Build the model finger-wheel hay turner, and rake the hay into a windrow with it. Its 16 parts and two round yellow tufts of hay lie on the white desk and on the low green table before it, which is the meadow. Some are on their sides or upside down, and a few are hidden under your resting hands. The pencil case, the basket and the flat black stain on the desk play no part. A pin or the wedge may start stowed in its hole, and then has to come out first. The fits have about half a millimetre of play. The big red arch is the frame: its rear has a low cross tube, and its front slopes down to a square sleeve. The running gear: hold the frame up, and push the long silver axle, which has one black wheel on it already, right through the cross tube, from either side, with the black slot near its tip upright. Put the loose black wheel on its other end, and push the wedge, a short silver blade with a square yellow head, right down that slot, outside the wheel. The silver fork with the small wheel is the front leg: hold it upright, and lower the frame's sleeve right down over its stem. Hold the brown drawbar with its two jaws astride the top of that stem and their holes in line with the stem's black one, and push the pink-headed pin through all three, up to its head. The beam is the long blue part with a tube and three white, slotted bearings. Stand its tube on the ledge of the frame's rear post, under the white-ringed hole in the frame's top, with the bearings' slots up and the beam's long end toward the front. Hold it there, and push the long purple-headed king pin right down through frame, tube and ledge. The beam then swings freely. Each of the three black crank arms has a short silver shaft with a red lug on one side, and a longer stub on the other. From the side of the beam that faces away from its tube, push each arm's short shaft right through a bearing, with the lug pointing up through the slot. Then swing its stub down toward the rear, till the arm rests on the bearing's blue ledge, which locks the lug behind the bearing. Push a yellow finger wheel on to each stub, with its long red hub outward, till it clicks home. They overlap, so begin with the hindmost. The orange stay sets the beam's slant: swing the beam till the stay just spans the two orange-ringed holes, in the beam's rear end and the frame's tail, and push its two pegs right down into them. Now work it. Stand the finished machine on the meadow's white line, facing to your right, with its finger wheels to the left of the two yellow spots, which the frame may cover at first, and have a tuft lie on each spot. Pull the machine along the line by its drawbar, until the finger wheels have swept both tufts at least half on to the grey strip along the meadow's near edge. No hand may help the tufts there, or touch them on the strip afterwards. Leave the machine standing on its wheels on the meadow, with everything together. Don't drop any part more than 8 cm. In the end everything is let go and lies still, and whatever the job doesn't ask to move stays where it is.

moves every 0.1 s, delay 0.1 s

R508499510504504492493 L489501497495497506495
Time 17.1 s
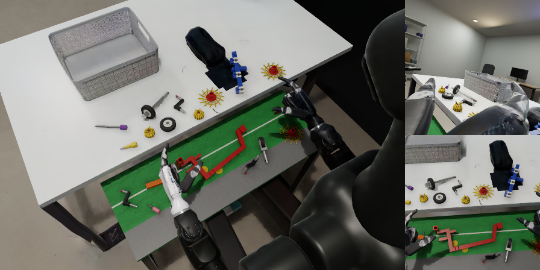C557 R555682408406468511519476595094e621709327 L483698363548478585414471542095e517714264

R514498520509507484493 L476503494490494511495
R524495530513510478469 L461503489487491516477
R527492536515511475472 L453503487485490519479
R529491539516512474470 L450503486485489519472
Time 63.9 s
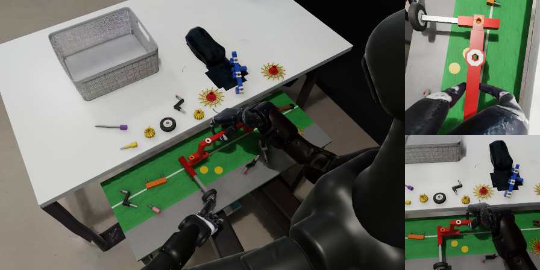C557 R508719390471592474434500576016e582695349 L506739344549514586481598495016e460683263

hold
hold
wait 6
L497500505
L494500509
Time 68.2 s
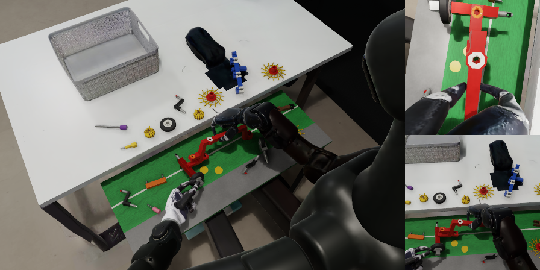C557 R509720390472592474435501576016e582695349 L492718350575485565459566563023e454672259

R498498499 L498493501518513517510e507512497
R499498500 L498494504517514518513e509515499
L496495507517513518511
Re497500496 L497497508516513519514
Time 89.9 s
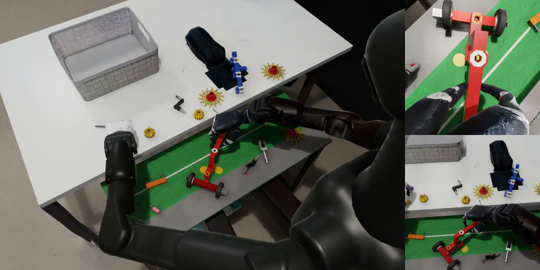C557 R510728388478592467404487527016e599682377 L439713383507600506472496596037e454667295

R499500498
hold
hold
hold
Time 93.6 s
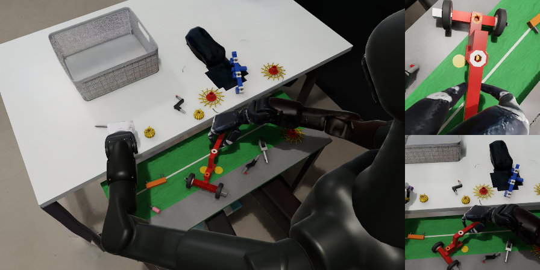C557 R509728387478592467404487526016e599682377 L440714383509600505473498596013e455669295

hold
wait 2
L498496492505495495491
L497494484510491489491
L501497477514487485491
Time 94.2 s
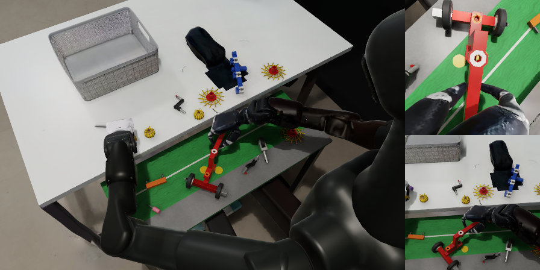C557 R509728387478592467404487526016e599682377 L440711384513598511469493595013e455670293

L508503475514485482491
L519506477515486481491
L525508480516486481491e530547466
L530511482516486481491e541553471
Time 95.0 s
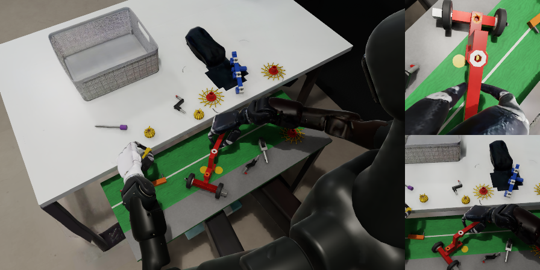C557 R509728387478592467404487526016e599682377 L457710371543562566426482565013e483701272

L544521490517484479491e593537498
L547525493517485479491
L549529494516486479491
L543531496512489483491
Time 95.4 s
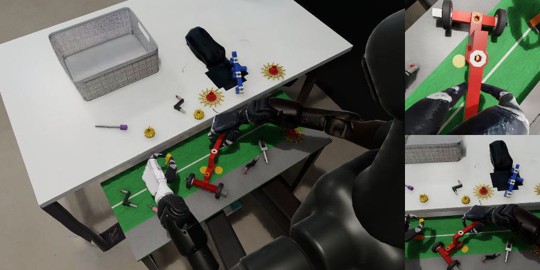C557 R509728387478592467404487526016e599682377 L472716370540536584412489547013e511713271

L536531498508491487491e560501505
L522526498505494492491e536499504
L512523498503497495491
L503519496
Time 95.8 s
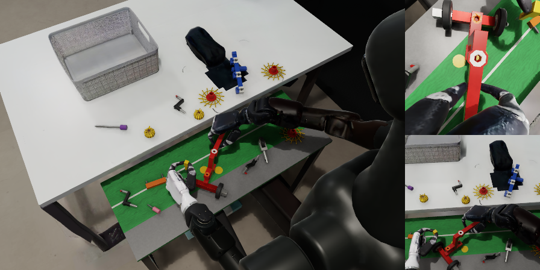C557 R509728387478592467404487526016e599682377 L484727370536519591407498537013e531714272

L500516496
L499509497
L499504498
L500500498
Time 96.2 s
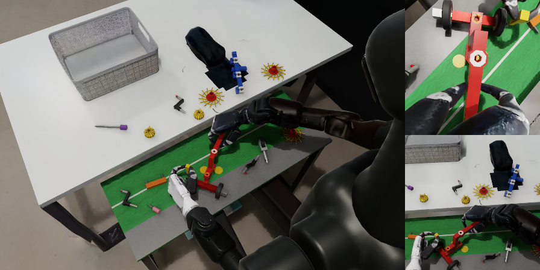C557 R509728387478592467404487526016e599682377 L484731369536519591407499537013e531714272

hold
hold
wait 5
L499502498500499502491
L498504497500499503491
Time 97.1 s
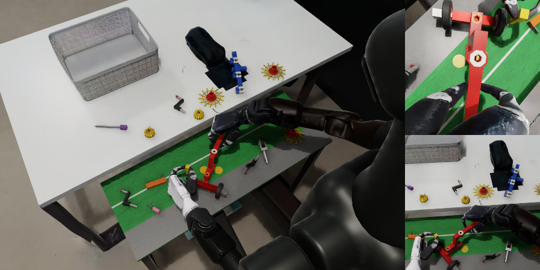C557 R509728387478592467404487526016e599682377 L484731368535519592407498536013e531714272

L499505497
L500505498
L500505499
L500506499e492501495
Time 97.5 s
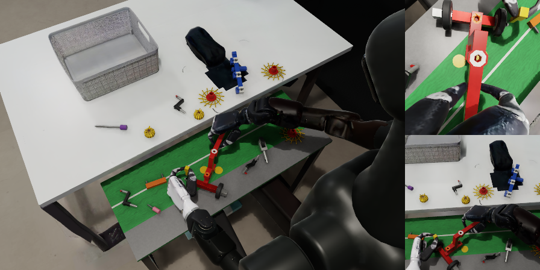C557 R509728387478592467404487526016e599682377 L483732367534519592407496535013e531714271

L499507499e491501494
L500508499
L500507499
L501506499
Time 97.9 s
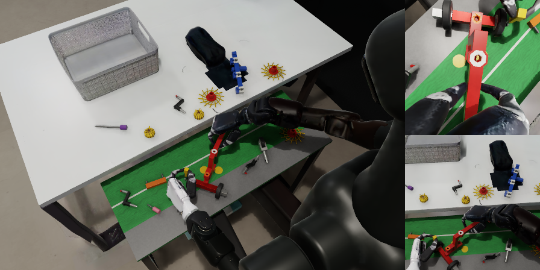C557 R509728387478592467404487526016e599682377 L483733367534519592406495535013e529714270

L501506500
L501505500
L500505500
L501505500
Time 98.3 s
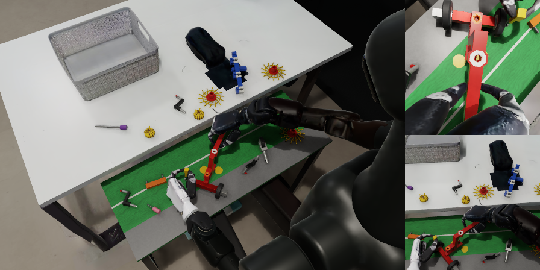C557 R509728387478592467404487526016e599682377 L483733367534518592407495535013e529714270

L501505500
L501505500
L501505500
L500504499
L500504499
L500504499
L500504499
L500503499
L500503499
L500503499
L500503499
L500503499
L500503499
L500503499
L500503499
L501497500497500500491
L502490501495500500491
L503490500
L502491500
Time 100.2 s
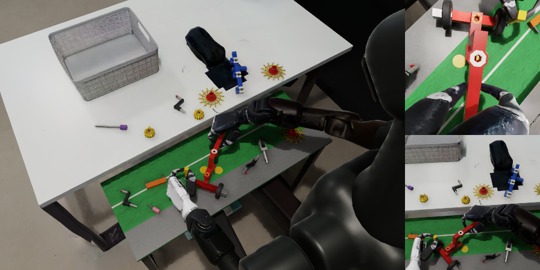C557 R509728387478592467404487526016e599682377 L483734367534524591407498535013e529714270

L501491501
L500491502
L500491502
L501491502
L501492502
L500494502
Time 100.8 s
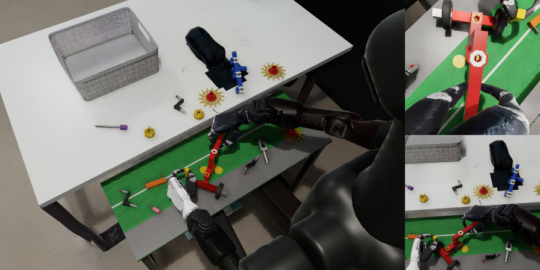C557 R509728387478592467404487526016e599682377 L483733367534524591406498535013e529714269

L500496501
L500497501
L500498501
hold
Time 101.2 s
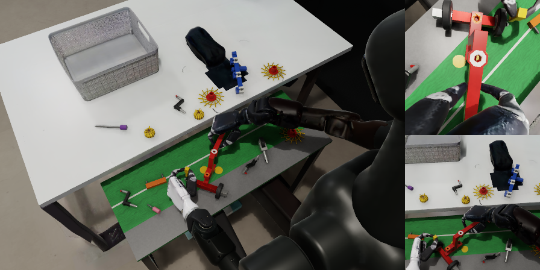C557 R509728387478592467404487526016e599682377 L483732367534523591407498536013e530714269

hold
L501499499
L502499498500500501491
L502500498
L501503498
L500504499
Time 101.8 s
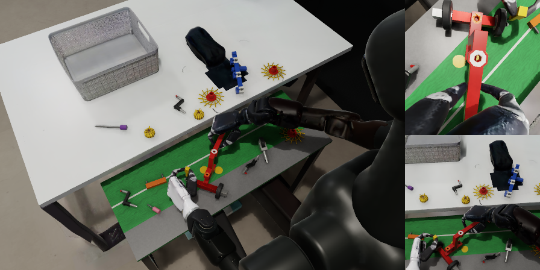C557 R509728387478592467404487526016e599682377 L484732367534523591407497536013e530714269

L499506499
L499507498
L499507498
L499508498e493500496
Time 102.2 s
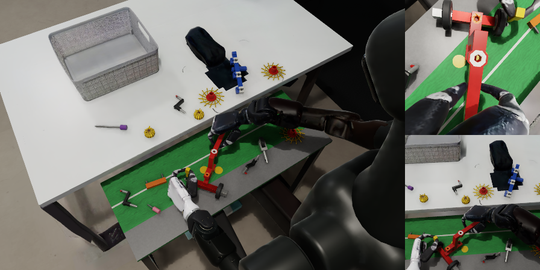C557 R509728387478592467404487526016e599682377 L484733367534523591407496536013e530714269

L499508498e492500495
L500506499
L500505499
L500504499
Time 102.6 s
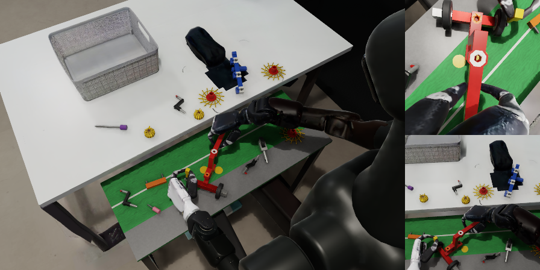C557 R509728387478592467404487526016e599682377 L484734367534522591407495536013e528714268

L500504499
L500504499
L500504499
L500504499
L500504499
L500504499
L500503499
L499502498
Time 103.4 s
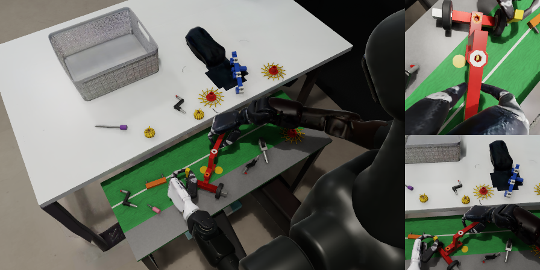C557 R509728387478592467404487526016e599682377 L484734367534522591407496536013e528714268

L500502498
L500502498
L500499499
hold
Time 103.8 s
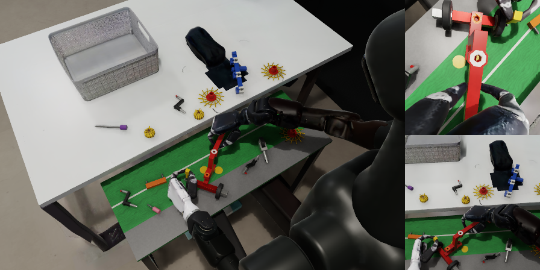C557 R509728387478592467404487526016e598682377 L484735366534523591407496535013e528714268

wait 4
L500502500500500499491
L499505500500500497491
L499505501
L500506501
L499505501
L499505501
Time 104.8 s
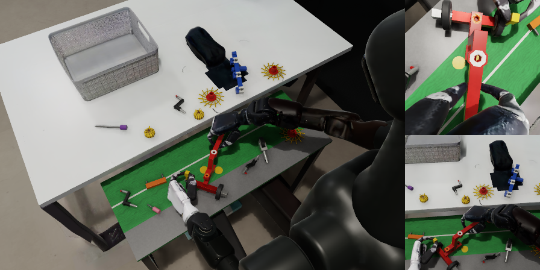C557 R509728386478592467404487526016e598682377 L483737366534522591406498535013e528714268

L500507501
L500503502
L500502502
L500501502
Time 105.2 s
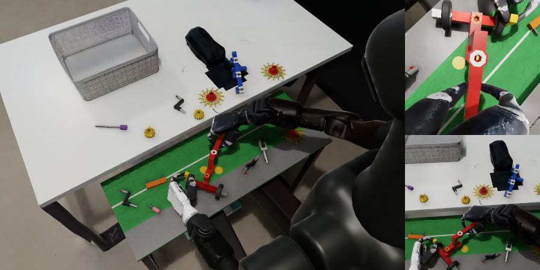C557 R509728386478592467404487526016e598682377 L483738365534522591406498535013e527714268

L500501502
L500502502
L500501502
hold
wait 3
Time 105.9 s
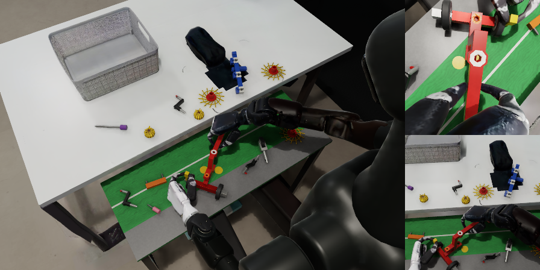C557 R509728387478592467404487526016e598682377 L483738366534522591407498535013e527714268

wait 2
L500501500499500500519
L500501500499500500519
L500501500500500500511
L501500499500500500505
hold
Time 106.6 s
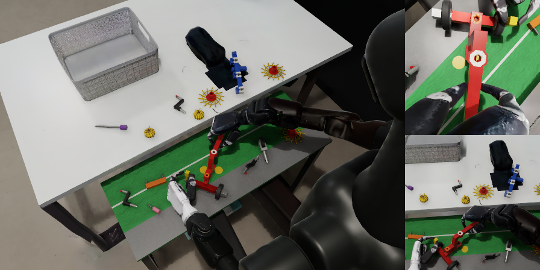C557 R509728387478592467404487526016e598682377 L483739366534522591406499535021e527714268

hold
hold
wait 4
L496494493
L491488487
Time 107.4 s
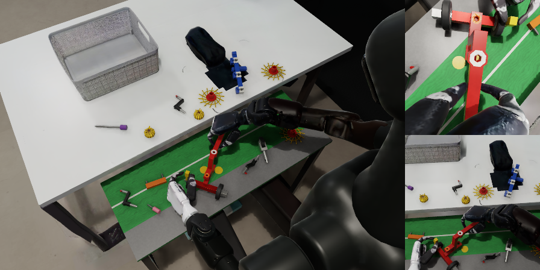C557 R509728387478592467404487526016e598682377 L483738365534523591406499535022e527714267

L483480479
L477473476502499502500
L477471478503499503500
L479471479503499502500
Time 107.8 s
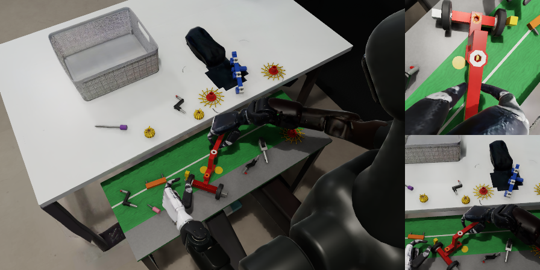C557 R509728386478592467404487526016e598682377 L479734357535525590407501536022e526714261

L479470478503499502500
L477469476503499503500
L484478485502499503500
R499496501500503500490 L484478485502499502500
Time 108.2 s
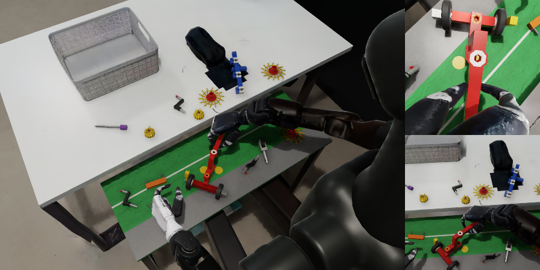C557 R509728386478592467404487526016e598682377 L472727348535525591406501535022e522713254

R498493503500505500490e501497503 L484474484503500501500
R498493502500504500490e501497503 L484475485503500503500e495498493
R496493505500506500490 L490483493502500503500e500500501
R494493507500509500490 L496489501503499502500
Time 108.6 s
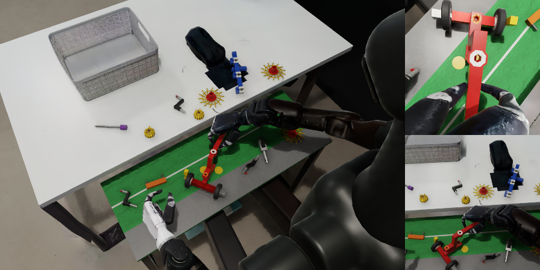C557 R509728387478592468406489532016e599682377 L467722342535525590407501536022e520712249

R492493506500511501490 L498490504503499501500
R492494503500510502490 L498490504503500502500
R490495499500509502490 L497490503503500502500
R490496499500510502490 L497490503503500502500
